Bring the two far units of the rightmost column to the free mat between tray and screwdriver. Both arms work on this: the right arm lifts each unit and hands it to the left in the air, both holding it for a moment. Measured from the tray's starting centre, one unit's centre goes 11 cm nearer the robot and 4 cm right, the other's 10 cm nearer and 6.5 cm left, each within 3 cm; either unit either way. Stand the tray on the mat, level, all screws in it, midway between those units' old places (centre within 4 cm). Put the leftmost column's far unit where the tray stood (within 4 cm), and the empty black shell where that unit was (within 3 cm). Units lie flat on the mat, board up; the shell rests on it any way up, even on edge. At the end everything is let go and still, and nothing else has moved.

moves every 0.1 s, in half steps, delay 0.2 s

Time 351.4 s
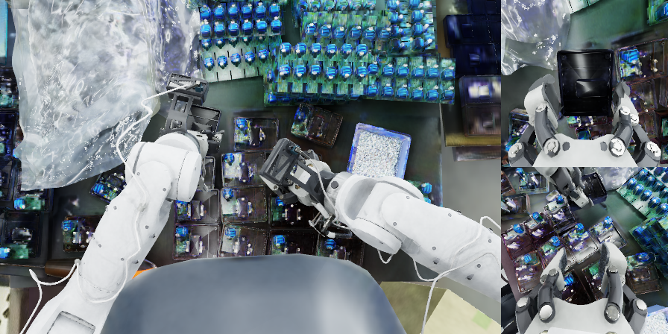C580 R509722291430557542552500586049e619673223 L476738312510587549598500479080e428700216

L509532511e497496510
L501534508
L499528506
L504518504
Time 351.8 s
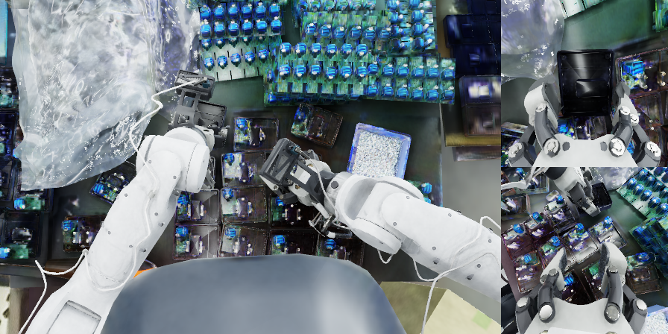C580 R509722291430557542552500586049e619673223 L477744315510587549598500479080e429699218

L504514500
L504514500
L504514498
L504514498
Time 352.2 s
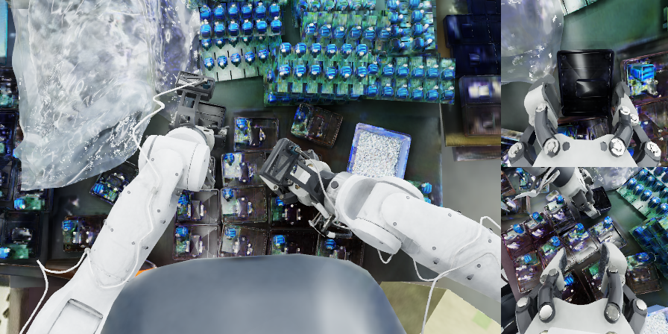C580 R509722291430557542552500586049e619673223 L477748316510587549598501479080e430699218

L504514498
L504514498
L504512496
L504506496
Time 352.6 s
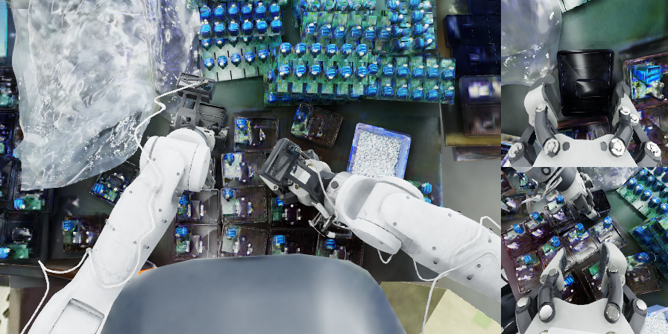C580 R509722291430557542552500586049e619673223 L477750316510587549598501479080e430699218

L504502498
L504502498
L504502498
L504500498
L502500498500500498514
L502500500500500498510
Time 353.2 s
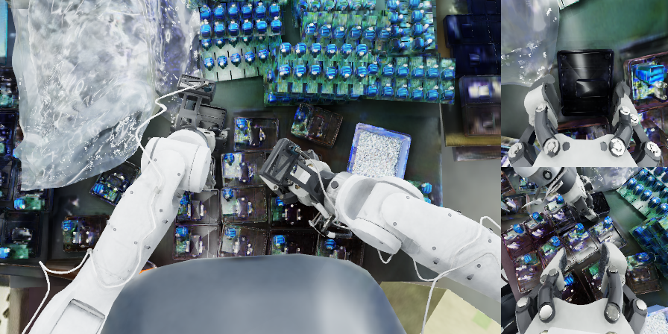C580 R509722291430557542552500586049e619673223 L477751316510587549598500479080e430700218

L500500502500500500509
hold
hold
hold
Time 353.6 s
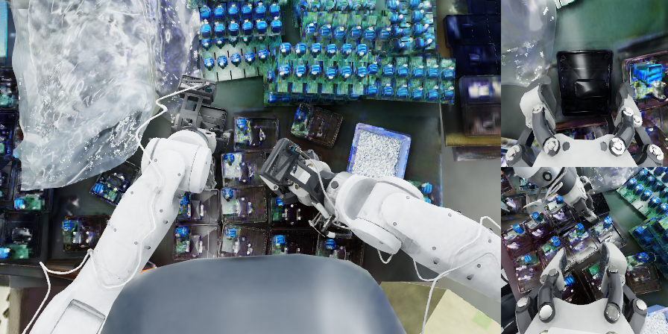C580 R509722291430557542552500586049e619673223 L478751316511587549598500479089e430700218

L498474496
L497448492
L493420483
L489410471
L491404465
L491406461
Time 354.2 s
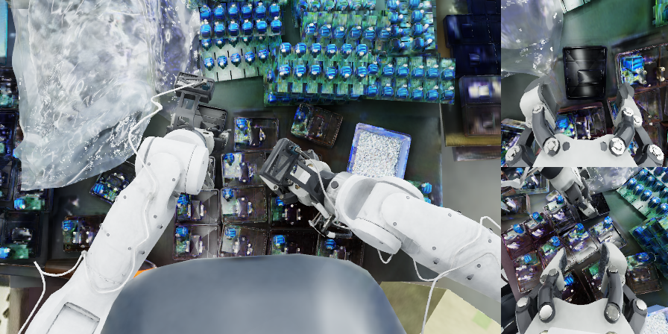C580 R509722291430557542552500586049e619673223 L477741312511587548598500479089e428699218

L494442477
L496478496
L496500502
hold
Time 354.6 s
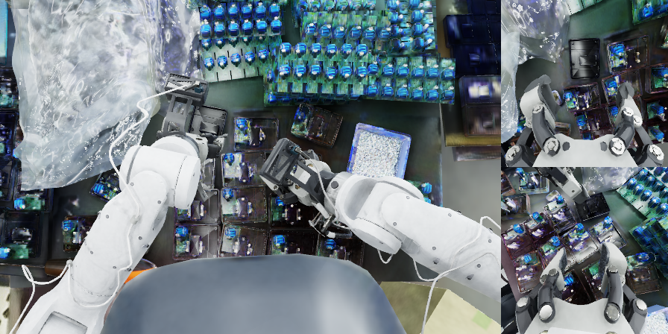C580 R509722291430557542552500586049e619673223 L476726307511587548598500478089e425699217

hold
hold
hold
hold
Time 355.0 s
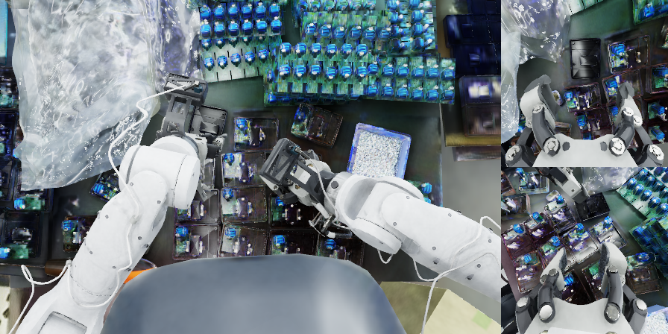C580 R509722291430557542552500586049e619673223 L476726307511587548598500478089e425699217

hold
hold
hold
hold
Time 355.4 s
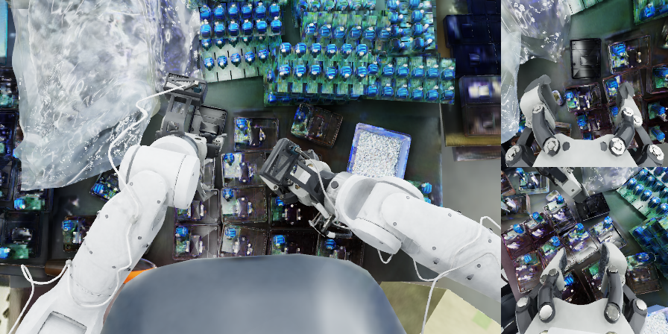C580 R509722291430557542552500586049e619673223 L476726307511587548598500479089e425699217

hold
hold
hold
hold
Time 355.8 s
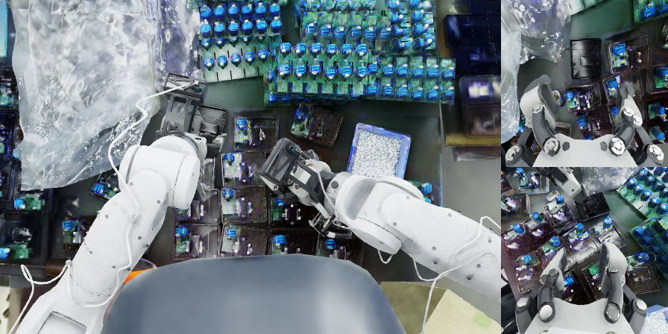C580 R509722291430557542552500586049e619673223 L476726307511587548598500479089e425699217

done
